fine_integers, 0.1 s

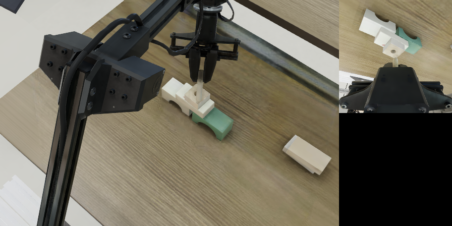R 355 43 109, -44 -28 -85, 51 -86 3, 7. Camera 34 -156 617, 40 32 -86, 63 -78 0
35470,4312,10885,27771,7430,-7703,724

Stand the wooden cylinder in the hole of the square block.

35802,4957,11191,27745,7517,-7494,0
